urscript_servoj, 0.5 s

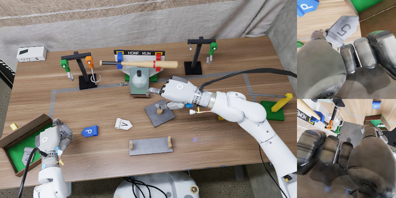R joints -40 -44 -19 -106 -32 36 17, 511 -1 273, 28 57 -78, -63 -50 -59, 37, tips -52 -136 240, -48 -183 240, -21 -138 141, 0 -139 138, 20 -145 131. L joints 90 34 -9 -131 51 28 -15, 487 366 136, 46 -7 -88, 73 60 33, 42, tips -54 136 236, -54 190 237, -21 140 139, 0 142 135, 20 148 127. Camera 115 69 1030, 47 -6 -88, -13 -99 0
servoj([-0.7019, -0.7637, -0.3335, -1.8576, -0.5499, 0.6230, 0.3041]) # right
rq_move(155) # right
set_thumb([-0.052, -0.136, 0.240]) # right
set_index([-0.048, -0.183, 0.240]) # right
set_middle([-0.021, -0.138, 0.141]) # right
set_ring([0.000, -0.139, 0.138]) # right
set_little([0.020, -0.145, 0.131]) # right
servoj([1.5693, 0.5870, -0.1658, -2.2868, 0.8825, 0.4892, -0.2633]) # left
rq_move(142) # left
set_thumb([-0.054, 0.136, 0.236]) # left
set_index([-0.054, 0.190, 0.237]) # left
set_middle([-0.021, 0.140, 0.139]) # left
set_ring([0.000, 0.142, 0.135]) # left
set_little([0.020, 0.148, 0.127]) # left

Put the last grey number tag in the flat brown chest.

rq_move(145) # right
set_index([-0.048, -0.182, 0.240]) # right
servoj([1.0607, 0.6673, 0.1734, -2.0295, 1.2956, 1.2183, -1.0303]) # left
rq_move(255) # left
set_index([-0.054, 0.191, 0.237]) # left
